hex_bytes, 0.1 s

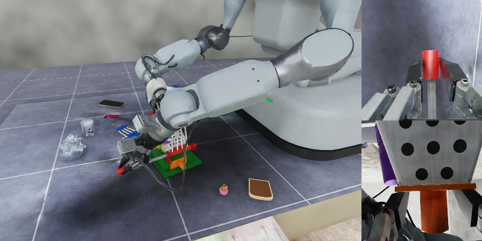R -10 391 692, 44 43 -78, 87 2 50, 56. L -187 485 561, -62 78 8, -46 -44 77, 21. Camera 584, 0 48 88, 100 0 0

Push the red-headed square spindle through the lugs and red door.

8038017FB800800800DBA7CD7FF7F38037BE803D48
